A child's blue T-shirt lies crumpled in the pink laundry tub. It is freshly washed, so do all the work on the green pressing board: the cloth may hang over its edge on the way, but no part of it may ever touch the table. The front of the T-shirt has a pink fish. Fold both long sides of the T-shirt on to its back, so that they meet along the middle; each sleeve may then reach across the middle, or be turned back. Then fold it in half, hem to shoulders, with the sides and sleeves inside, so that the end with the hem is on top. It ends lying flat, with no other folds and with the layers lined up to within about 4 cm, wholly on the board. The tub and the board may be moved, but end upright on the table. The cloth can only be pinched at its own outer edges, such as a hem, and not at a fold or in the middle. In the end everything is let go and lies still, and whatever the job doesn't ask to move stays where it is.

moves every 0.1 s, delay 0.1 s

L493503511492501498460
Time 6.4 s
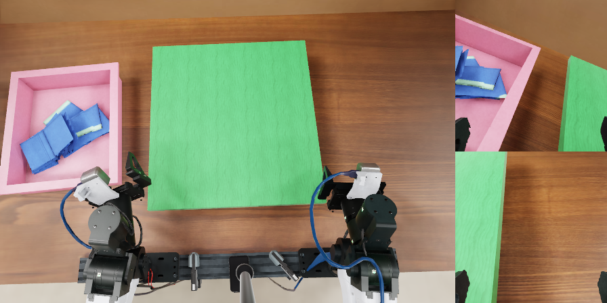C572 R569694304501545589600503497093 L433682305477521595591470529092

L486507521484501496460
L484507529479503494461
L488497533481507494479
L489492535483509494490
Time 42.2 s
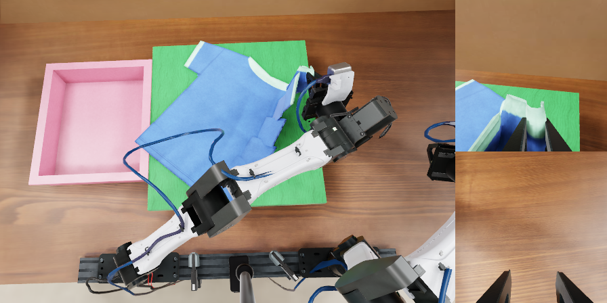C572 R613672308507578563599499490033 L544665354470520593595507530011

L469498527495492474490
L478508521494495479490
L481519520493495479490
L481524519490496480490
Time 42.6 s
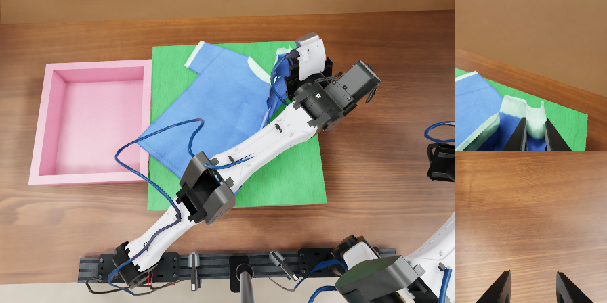C572 R613672308507578563599499490033 L533662362467533589592489538011

L486519514493497483490
L484521515492496482490
L482526514490495481490
L486521509491496486490
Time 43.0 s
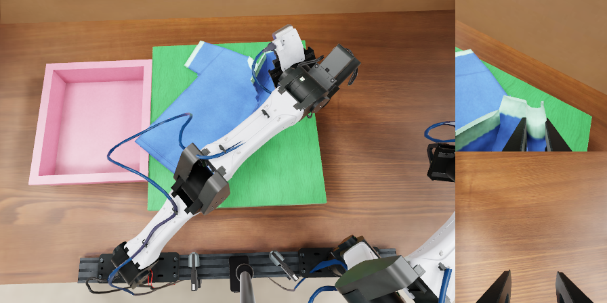C572 R613672308507578563599499490033 L527668368471546584587476543011

L485525510491496485490
L487530510490496482490
L491526505492498487490
L489522505492497486490
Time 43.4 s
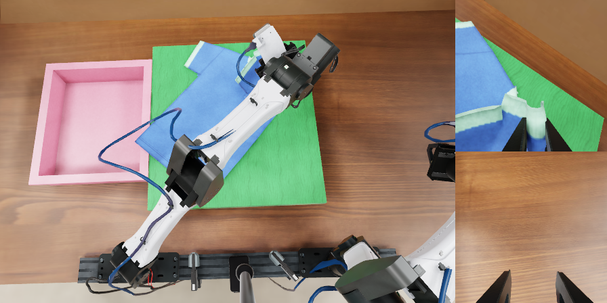C572 R613672308507578563599499490033 L522678373475559577580468550011

L491516503493497485490
L491512503494497484490
L492503501496498488490
L493497499497498490490
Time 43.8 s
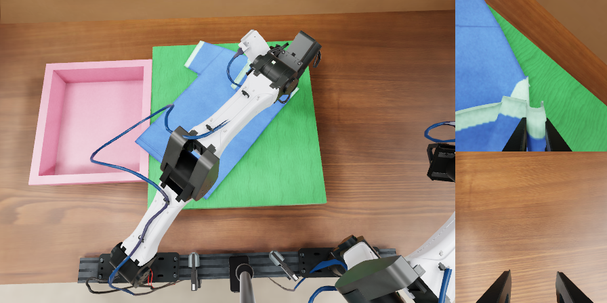C572 R613672308507578563599499490033 L519689375481569570574463556011

L496491498499499490490
L496491498499499490490
L494490498499498492490
L494488499499498493490
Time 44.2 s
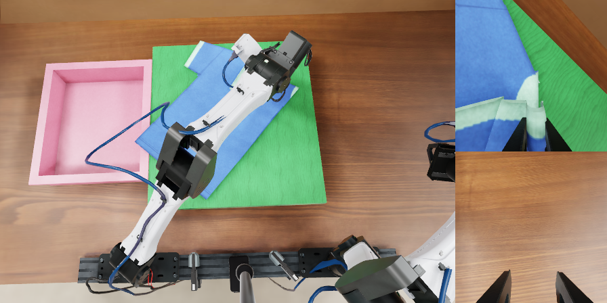C572 R613672308507578563599499490033 L518694376486573566570460559011

L494489498500498493490
L495491498499498494490
L494494497499499494490
L494493497499499496490
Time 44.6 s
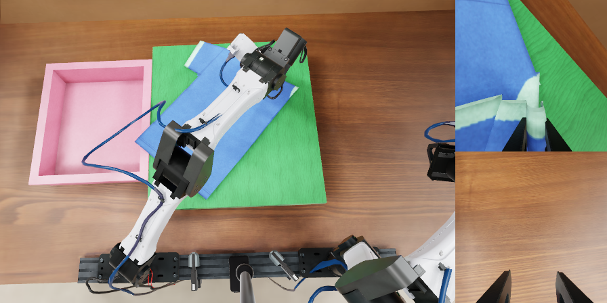C572 R613672308507578563599499490033 L517694377490575565566456561011

L494492496
L494492496
L495491495
L494491495
